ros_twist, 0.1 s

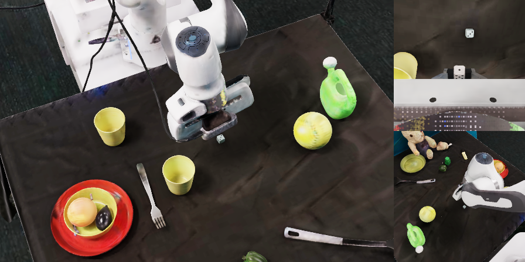R 495 -16 124, 14 13 -98, -8 99 12, 15. Camera 1083 -324 1126, -50 22 -84, 40 91 0

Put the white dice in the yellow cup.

twist: {linear: {x: 0.045, y: -0.133, z: 0.024}, angular: {x: -0.06, y: 0.22, z: -0.19}}
gripper: {position: 0.009}
